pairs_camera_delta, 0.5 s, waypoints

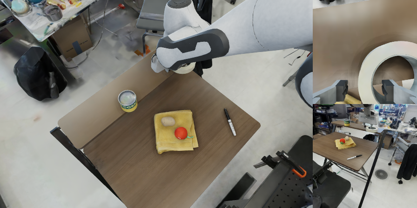R 72 -159 821, 2 47 88, 82 -51 25, 49. Camera 812, -1 -46 -89

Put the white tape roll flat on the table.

position x=-3 y=+1 z=+9 rotation rx=+0.7 ry=-0.7 rz=+0.3 grip=+2
